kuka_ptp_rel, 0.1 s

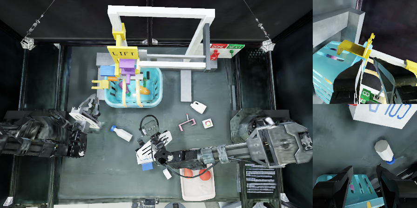R joints 13 19 15 -48 40 112, -25 22 88, 37 48 -80, -50 82 27, 39. L joints -20 3 57 -108 -83 -77, 125 224 140, 95 -14 -29, 31 26 91, 17. Camera 1 -1 899, 14 -3 -99, 0 -100 3

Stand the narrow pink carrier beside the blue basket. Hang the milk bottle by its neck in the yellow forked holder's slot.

R: PTP_REL {A1 -0.74, A2 -2.06, A3 2.14, A4 3.00, A5 0.21, A6 2.99}
R: GRIP(38.2)
L: PTP_REL {A1 0.79, A2 -3.93, A3 1.44, A4 0.38, A5 3.59, A6 -2.22}
L: GRIP(17.6)
